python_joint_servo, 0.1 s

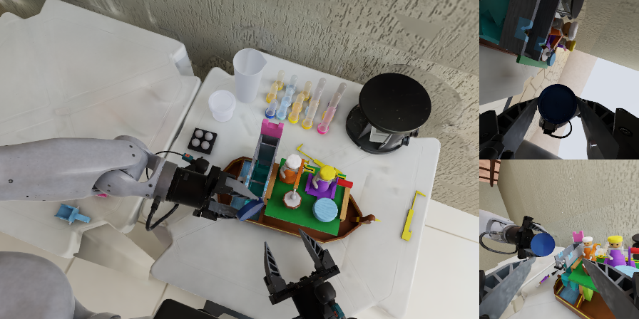R joints -42 -29 -43 -124 20 -48 -55, 228 -35 252, 74 67 0, 65 -72 -24, 74. L joints 25 -12 20 -116 -152 36 -14, 258 52 267, 8 -96 -26, 39 -21 90, 59. Camera 100 12 897, 37 13 -92, 34 -94 0
right.servo_j([-0.737, -0.508, -0.758, -2.172, 0.342, -0.843, -0.965])
right.gripper.move(0.074)
left.servo_j([0.432, -0.215, 0.352, -2.027, -2.652, 0.633, -0.243])
left.gripper.move(0.059)

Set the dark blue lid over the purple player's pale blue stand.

right.servo_j([-0.739, -0.506, -0.754, -2.173, 0.344, -0.841, -0.961])
left.servo_j([0.562, -0.322, 0.234, -1.938, -2.590, 0.646, -0.307])
left.gripper.move(0.018)
